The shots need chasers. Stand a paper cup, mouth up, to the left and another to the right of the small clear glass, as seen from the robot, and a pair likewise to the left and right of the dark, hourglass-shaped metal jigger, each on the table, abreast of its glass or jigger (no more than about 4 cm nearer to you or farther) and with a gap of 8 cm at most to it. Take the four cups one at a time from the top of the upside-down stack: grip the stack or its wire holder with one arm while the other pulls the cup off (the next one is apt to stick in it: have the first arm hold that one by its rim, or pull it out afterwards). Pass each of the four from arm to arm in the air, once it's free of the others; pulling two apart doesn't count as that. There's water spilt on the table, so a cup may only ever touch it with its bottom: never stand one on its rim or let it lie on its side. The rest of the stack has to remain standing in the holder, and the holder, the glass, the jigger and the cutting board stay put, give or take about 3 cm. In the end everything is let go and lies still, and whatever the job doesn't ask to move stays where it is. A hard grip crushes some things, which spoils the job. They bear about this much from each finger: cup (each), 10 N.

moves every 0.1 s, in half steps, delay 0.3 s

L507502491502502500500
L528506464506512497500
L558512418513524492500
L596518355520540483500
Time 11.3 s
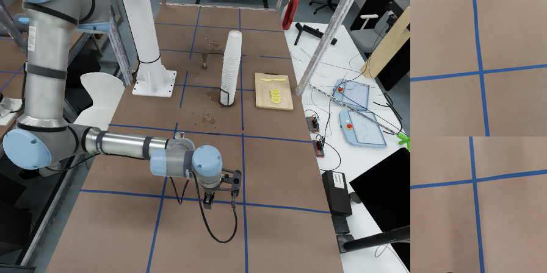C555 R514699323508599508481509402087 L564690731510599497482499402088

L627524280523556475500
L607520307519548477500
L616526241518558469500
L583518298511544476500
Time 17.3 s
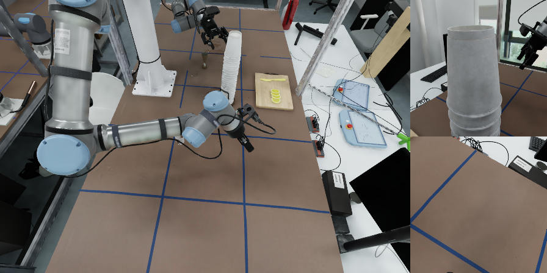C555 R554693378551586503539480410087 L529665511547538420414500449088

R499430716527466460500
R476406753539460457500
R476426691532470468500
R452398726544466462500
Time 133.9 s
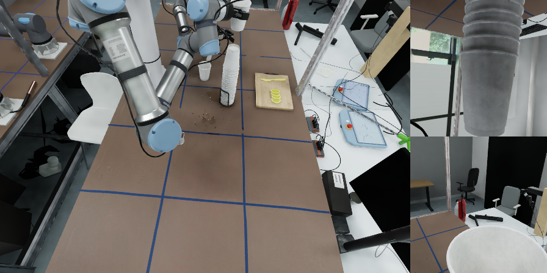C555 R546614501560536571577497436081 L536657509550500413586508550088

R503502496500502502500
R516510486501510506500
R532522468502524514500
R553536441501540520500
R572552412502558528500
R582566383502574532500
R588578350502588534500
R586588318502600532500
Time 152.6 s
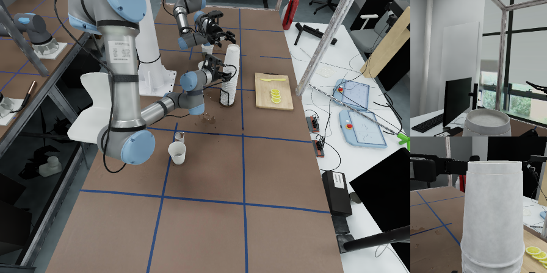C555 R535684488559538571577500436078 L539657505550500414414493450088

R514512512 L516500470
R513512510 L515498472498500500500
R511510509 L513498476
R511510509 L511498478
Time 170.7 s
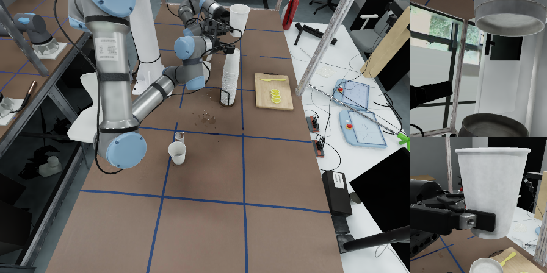C555 R532639484559537571577500436087 L546629492550497414586513550070

R486434488
R493462493
R495480495
R498490498
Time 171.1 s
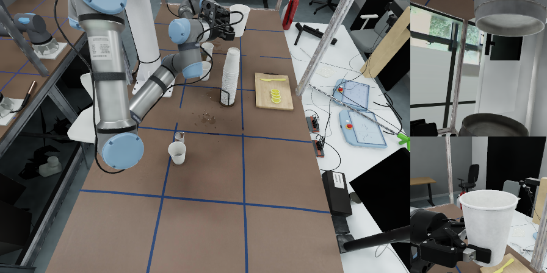C555 R530623481559538571577500436087 L546629492550497414586513549070

R500494498
hold
hold
hold
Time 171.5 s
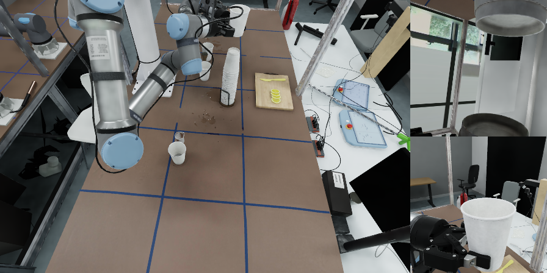C555 R529620480559538571577500436087 L546629492550497414586513549070

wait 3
R521506522
R568512574498500498500
R611516629498500496500
R619514646
R596510621
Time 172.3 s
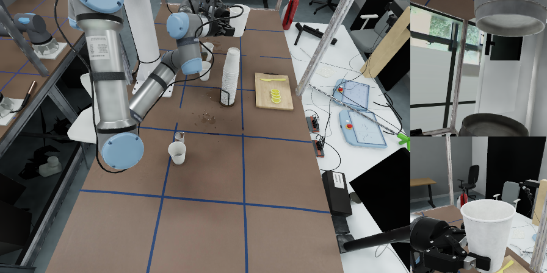C555 R530619481559537571577500436087 L546629492550497414586513549070

R563506583
R534504548
R515504524
R507504511
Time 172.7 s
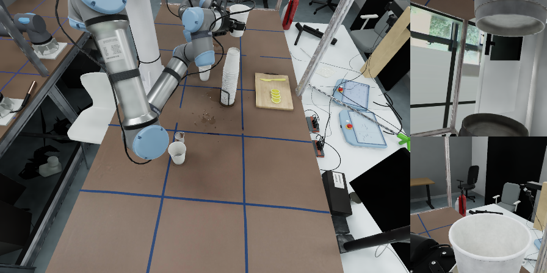C555 R542620495560537571577499436087 L546629492550497414586513549070

R503504506
hold
hold
R498500496
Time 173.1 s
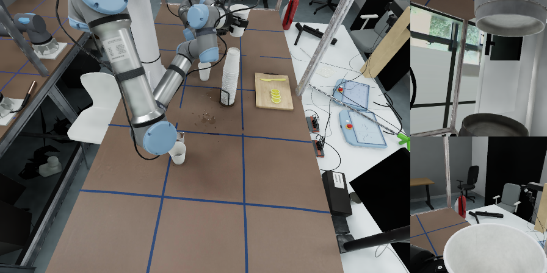C555 R546621500560537571577498436087 L546629492550497414586513549070

R498500496
R497500494
R498498496
R498496498
hold
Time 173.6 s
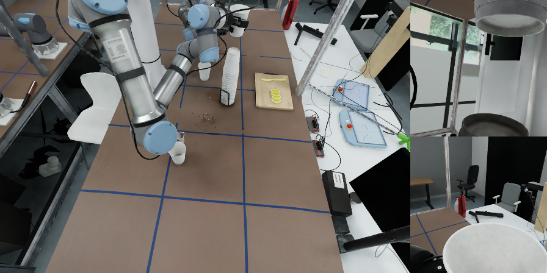C555 R546621500560537571577498436087 L546629492550497414586513549070

hold
hold
hold
hold
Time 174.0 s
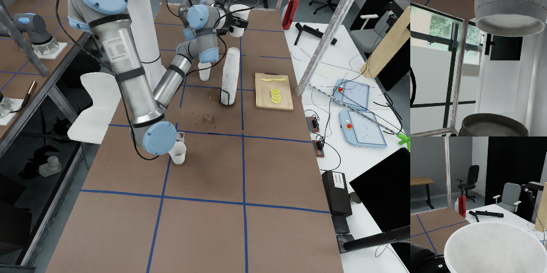C555 R545621500560537571577498436087 L546629492550497414586513549070

R500500500498500500494
R500500500498500500494
R500498502498500500494
R502496502
R502496504
R502496504
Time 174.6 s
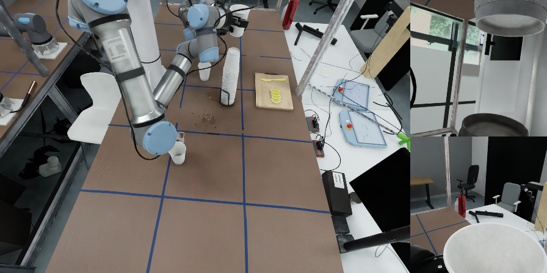C555 R546621499560538571577498436086 L546629492550497414586513549070

R502494504
R502494504
R502496502
R502496502
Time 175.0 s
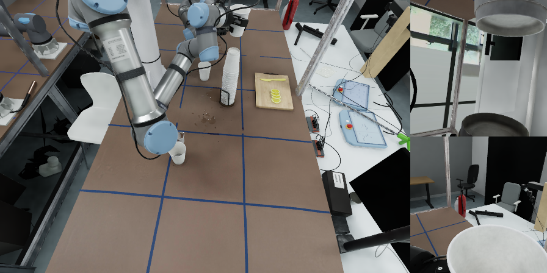C555 R546620500560538571577498436081 L546629492550497414586513549070

R502496500
R502496500
R500496500
R500494500
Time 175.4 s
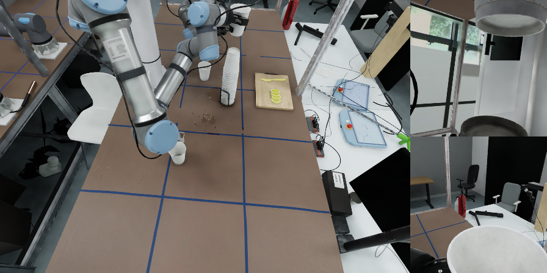C555 R546619500560538571577498436081 L546629492550497414586513549070

R500496500
R500494500
R500494498
R500496498
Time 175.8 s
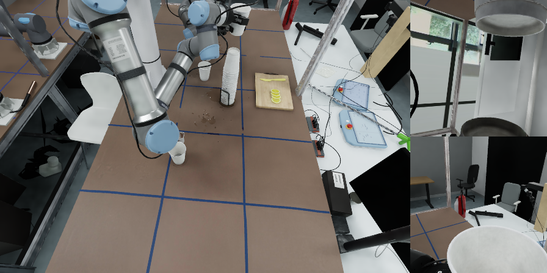C555 R546619500560538571577498436081 L546629492550497414586513549070

R498494498
R498494500
R498494500
R500494500
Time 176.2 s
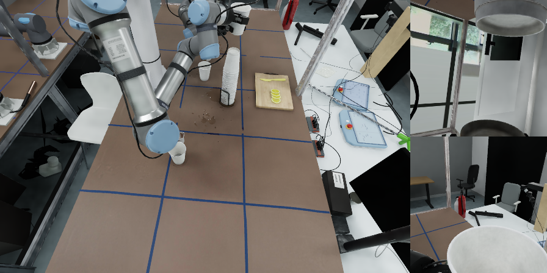C555 R546618500560538571577498436081 L546629492550497414586513549070

R500494500
R500496500
R500494500
R498494500
